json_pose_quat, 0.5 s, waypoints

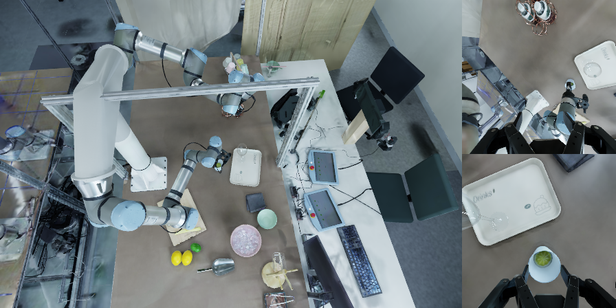R 519 -1 97, 0 -1 -100, -58 -82 0, 71. L 598 155 510, -59 1 -80, 60 -65 -46, 88. Camera 528 -792 1770, 5 45 -89, 99 -10 0
{"right": {"position": [0.519, -0.001, 0.097], "rotation": [0.003, 0.953, -0.304, 0.002], "gripper": 0.071}, "left": {"position": [0.598, 0.155, 0.510], "rotation": [0.135, -0.864, -0.394, 0.282], "gripper": 0.088}}

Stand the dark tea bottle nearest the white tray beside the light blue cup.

{"right": {"position": [0.477, -0.189, 0.152], "rotation": [0.003, 0.972, -0.235, 0.002], "gripper": 0.072}, "left": {"gripper": 0.087}}
